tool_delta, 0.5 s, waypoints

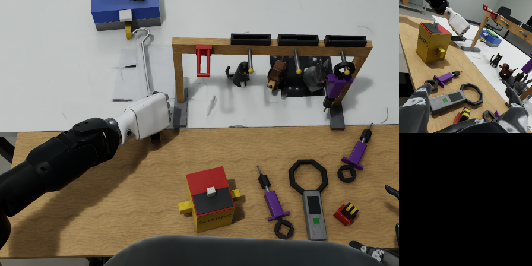R 294 718 199, -75 28 60, 49 -37 79, 97, tips 5 80 162, 3 191 169, 0 109 113, -18 110 112, -34 114 112. L -107 837 478, -10 77 63, 99 0 16, 22, tips 15 94 167, 16 141 173, 13 100 115, 31 105 113, 47 106 109. Camera 872, 0 89 45, 100 0 0

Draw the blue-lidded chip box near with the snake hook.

R500500500 L500503516497501503479t500500500i500500500
